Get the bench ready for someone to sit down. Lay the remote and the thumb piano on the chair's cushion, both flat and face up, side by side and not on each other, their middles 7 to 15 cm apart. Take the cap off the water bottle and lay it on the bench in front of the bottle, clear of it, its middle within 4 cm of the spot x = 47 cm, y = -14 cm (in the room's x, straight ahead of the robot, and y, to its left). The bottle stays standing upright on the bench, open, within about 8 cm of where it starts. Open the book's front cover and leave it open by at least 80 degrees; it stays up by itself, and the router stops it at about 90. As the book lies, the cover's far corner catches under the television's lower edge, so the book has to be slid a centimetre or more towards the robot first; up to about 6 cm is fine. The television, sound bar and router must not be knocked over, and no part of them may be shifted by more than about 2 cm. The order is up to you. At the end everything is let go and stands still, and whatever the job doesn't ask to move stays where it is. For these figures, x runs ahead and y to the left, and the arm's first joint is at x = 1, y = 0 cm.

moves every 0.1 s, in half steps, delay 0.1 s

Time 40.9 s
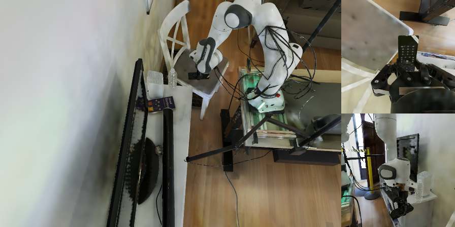C564 R551824492500600500503500400055e582658462

R523540560498540501490
R523546562498544501490
R522552564498548501490
R514542546498538501490
R511550545498536501490
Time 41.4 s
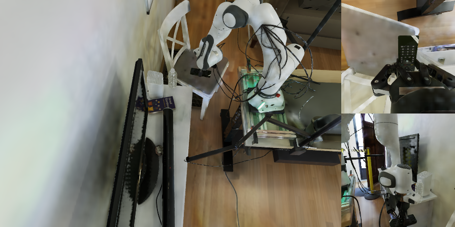C564 R557831505500600501477501403055e584665470

R512558547497534499490
R509552537496528499490
R508566535496528499490
R507578533496528499490
R505590534496530499490
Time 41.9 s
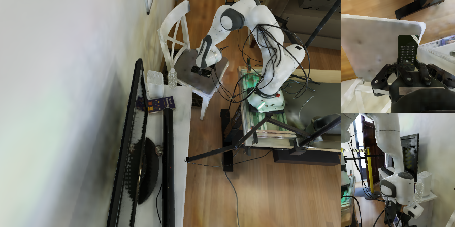C564 R560840514500600501460501408055e584674475

R502576525496524499490
R499578522497524499490
R495574517497524499490
R494570515497522499490
R498558511497518499490
